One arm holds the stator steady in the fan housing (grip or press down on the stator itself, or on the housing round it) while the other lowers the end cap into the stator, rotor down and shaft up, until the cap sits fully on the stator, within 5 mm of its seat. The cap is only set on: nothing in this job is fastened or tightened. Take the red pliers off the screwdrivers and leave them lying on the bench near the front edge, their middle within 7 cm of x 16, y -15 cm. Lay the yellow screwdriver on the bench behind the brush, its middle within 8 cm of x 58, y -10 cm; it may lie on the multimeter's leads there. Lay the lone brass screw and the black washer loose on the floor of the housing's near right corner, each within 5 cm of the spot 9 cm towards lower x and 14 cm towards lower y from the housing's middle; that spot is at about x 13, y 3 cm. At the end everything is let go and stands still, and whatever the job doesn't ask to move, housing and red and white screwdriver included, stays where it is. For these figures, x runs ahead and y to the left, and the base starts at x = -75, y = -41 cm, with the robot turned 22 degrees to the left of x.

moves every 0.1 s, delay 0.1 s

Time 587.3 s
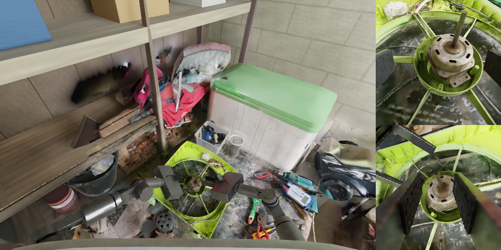C542 R522707376428550549565522573031e593655261 L500718383567561542546511412094e399645291 E500543

R513492495485503493500 L499491500498498499500
R514492495486504492500 L498491501498498500500
R513492494488506492500 L499491501499497500500
R513492495488508491500 L499491500499497500500
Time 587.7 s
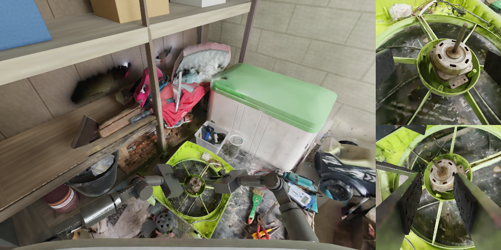C542 R527704373437567539572532562031e596654267 L500714383566562543550508413094e400647288 E500543

R512492494489508490500 L499492499498498500500
R512491495491509489500 L499492500498498499500
R511492495491510489500 L499492501498497499500
R511492495492510489500 L499492500498497500500
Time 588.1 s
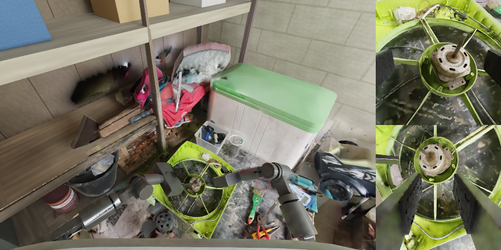C542 R533701370453582534584529545031e594652271 L499711383565562544553505415094e401648286 E500543

R511492495493511489500 L500491500
R510492495493511489500 L499492500499498500500
R510492495494511488500 L499492500498497499500
R510492495495511488500 L499492500
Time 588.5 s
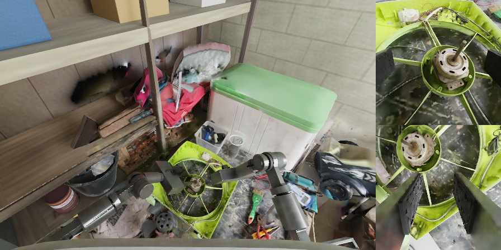C542 R538697368474592530595519526031e588650277 L499707383563563545556503417094e402649284 E500543

R509492496495511488500 L499493501499498500500e497500501
R509492496495512488500 L499493501498497500500
R509491495495512488500 L499493500
R509492496495511488500 L499493500499498500500
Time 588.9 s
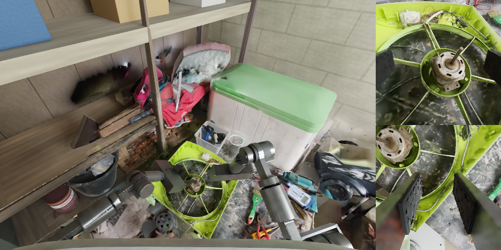C542 R543694365496597525600502507031e581646282 L499704383562564545558501419094e402649283 E500543

R505495499498506493500 L500496501
R501498500
hold
hold
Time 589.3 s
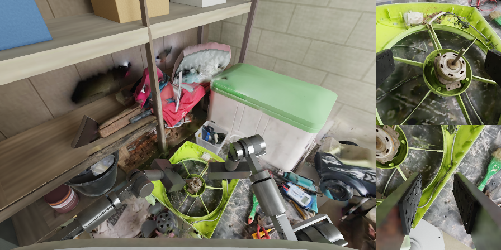C542 R544692365506597522600494499031e577643286 L498703383561564546560501420094e403649283 E500543

hold
R527533490496502499500e518510488
R591601459489508496500e556529458
R575579464491507496500e544522466
R593584444490508494500e551519456
R600586437490508494500e556516451
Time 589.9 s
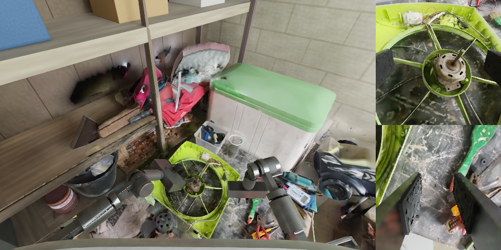C542 R569718353512599511599489492031e591651275 L498703383561565546560500420094e403649283 E500543

R559544459494504496500e531507472
R509506494
hold
hold
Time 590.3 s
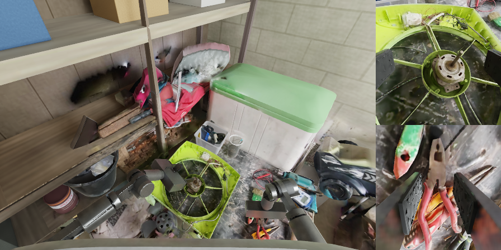C542 R593739337517598502598483487031e605655262 L499702383561564546560500420094e403649283 E500543

hold
R501504500499501500500
R502508501498502500500
R501506501
R500505501
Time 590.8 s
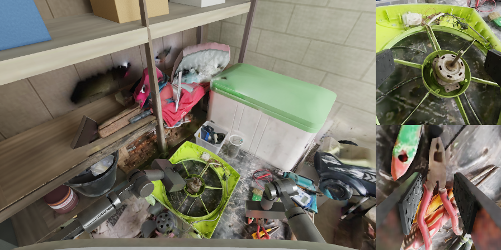C542 R593741337517599500598483486031e604655264 L499702383561564546559500420094e403649283 E500543

R501507501499501500500
R502507501
R501506501
R501505500499500500500
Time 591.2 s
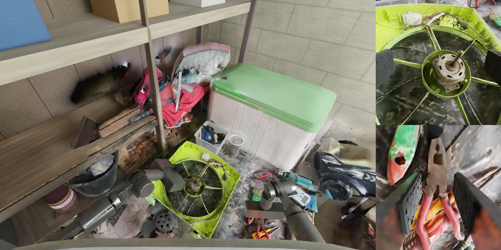C542 R594744337517599499597483486031e604654265 L499702383561564546559500420094e403649283 E500543

R501505500
R500504501
R500504500
R501503501
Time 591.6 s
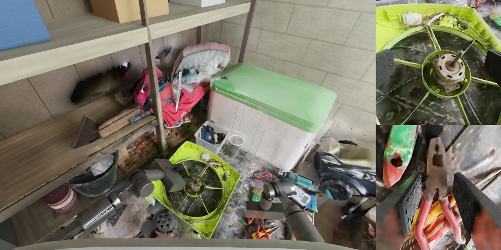C542 R594746338517598498597483485031e603654266 L499702383561564546559500420094e403649283 E500543

R501503500
R501503500
R500504500
R500503500500501500500
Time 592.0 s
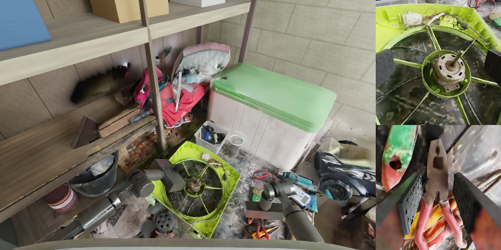C542 R595747338517599499597483485031e603654266 L499702383561564546559500420094e403649283 E500543

R500503500
R501503500
R501503500
R501503500
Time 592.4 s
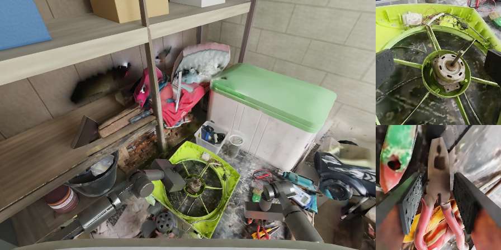C542 R594748338517599498597483485031e603654266 L499702383561564546559500420094e403649283 E500543

R500503500
R500504500
R500503500
hold
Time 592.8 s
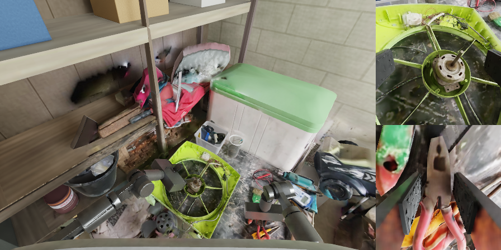C542 R595750337517599498597483485031e603654266 L499702383561564546559500420094e403649283 E500543

hold
hold
hold
R500500500500500500469
R500500500499500500469
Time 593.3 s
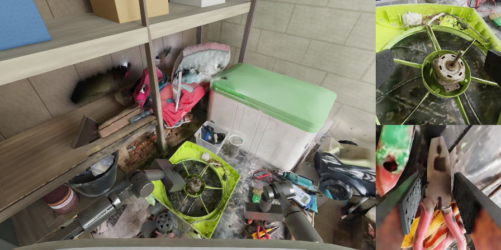C542 R595750338517599498597483485029e603654267 L499702383561564546559500420094e403649283 E500543

R500500500499500500474
R500500500500500500474
R500501500500500500474
R500500500
